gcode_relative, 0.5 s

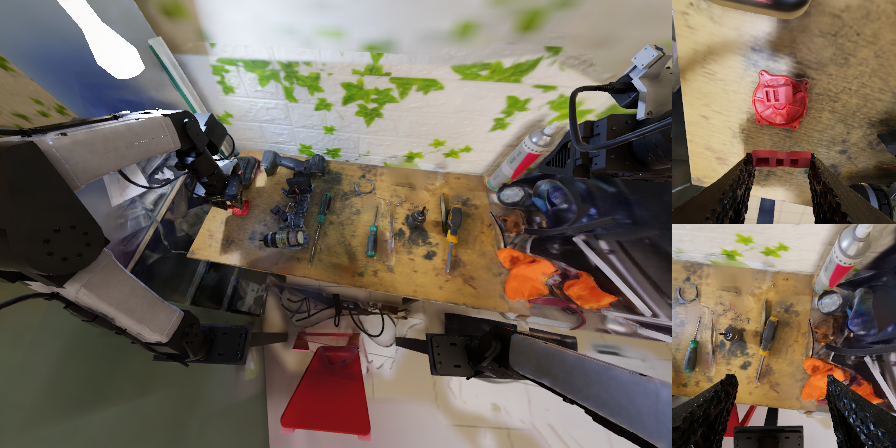R 275 -359 296, 44 0 -90, -3 -100 -1, 71. L 338 301 60, -5 2 -100, 10 -99 -2, 43. Camera 34 -15 561, 45 5 -89, 4 -100 -3

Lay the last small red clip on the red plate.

T1 G91 G1 X0.0 Y0.0 Z0.0 A0.0 B0.0 C0.0 S70.0
T2 G91 G1 X0.3 Y1.6 Z-18.1 A0.2 B-0.1 C2.8 S0.0
